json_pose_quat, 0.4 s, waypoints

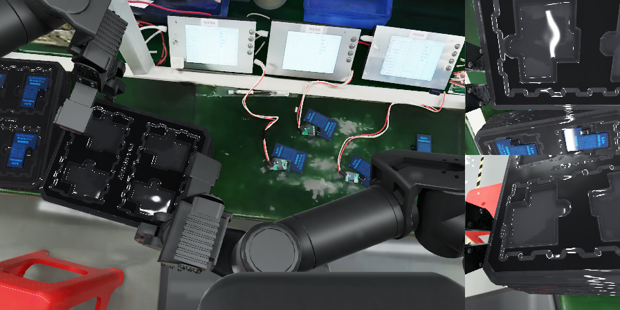R 150 205 110, -5 46 -88, -24 -86 -44, 16. L 425 353 104, 1 33 -95, 20 93 32, 16. Camera 148 54 844, 23 2 -97, 8 -100 0
{"right": {"position": [0.150, 0.205, 0.110], "rotation": [0.234, -0.964, 0.113, 0.053], "gripper": 0.016}, "left": {"position": [0.425, 0.353, 0.104], "rotation": [0.012, -0.100, -0.981, -0.165], "gripper": 0.016}}

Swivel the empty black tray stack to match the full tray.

{"right": {"position": [0.150, 0.202, 0.108], "rotation": [0.231, -0.967, 0.107, 0.029]}, "left": {"rotation": [0.012, -0.098, -0.982, -0.164]}}
